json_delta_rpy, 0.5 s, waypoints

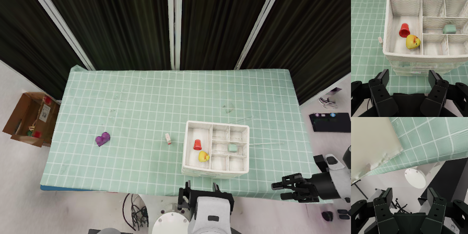R 259 -341 155, -18 68 -71, -40 -71 -58, 60. L 246 -59 252, 60 0 -80, 0 -100 0, 68. Camera 218 20 842, 38 3 -93, 10 -100 1

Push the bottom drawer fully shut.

{"done": true}
